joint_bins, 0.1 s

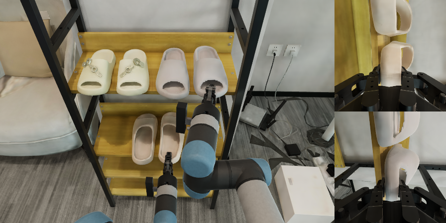R joints -175 -74 85 -183 -107 -89, 741 -118 872, 97 -20 -13, 13 0 99, 21. L joints -219 -45 103 -229 -52 -97, 736 15 505, 99 -2 -13, 13 1 99, 28. Camera 151 -9 1401, 69 3 -72, 4 -100 -1

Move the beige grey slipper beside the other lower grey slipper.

128 128 128 128 128 128 153 128 128 128 127 128 128 153
